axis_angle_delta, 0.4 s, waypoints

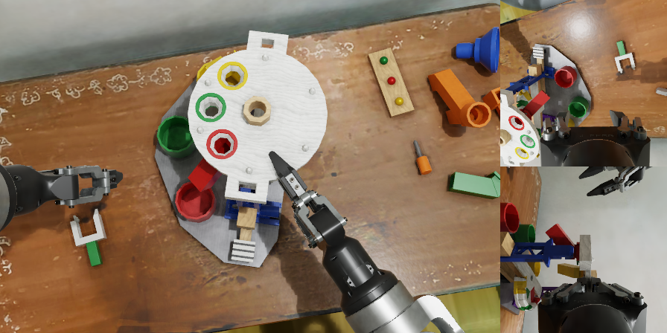R 475 -21 183, 83 56 0, -1 0 100, 8. L 456 192 182, 30 -27 -92, 6 96 -27, 66. Camera 308 -7 864, 23 2 -97, 0 -100 -2

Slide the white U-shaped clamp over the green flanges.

right position: 0.0 0.1 -0.1; rotation: 0.45 0.89 -0.11 0.1; gripper: 0.0
left position: -1.6 2.5 -4.4; rotation: 0.45 0.65 0.61 12.0; gripper: 6.7
